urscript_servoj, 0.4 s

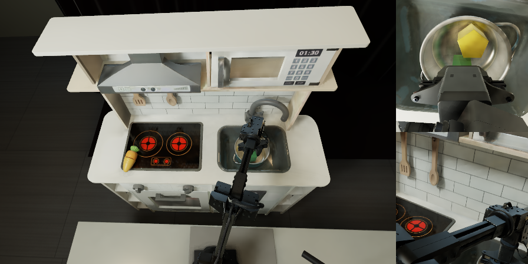R joints -21 26 -12 -5 85 -25, 342 -143 52, -15 -2 -99, 8 -100 1, 26. Camera 0 -1 797, 50 5 -86, -1 -100 -7
servoj([-0.3618, 0.4501, -0.2179, -0.0796, 1.4843, -0.4338])
rq_move(124)

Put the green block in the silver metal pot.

servoj([-0.3619, 0.4786, -0.2225, -0.0795, 1.4886, -0.4186])
rq_move(255)
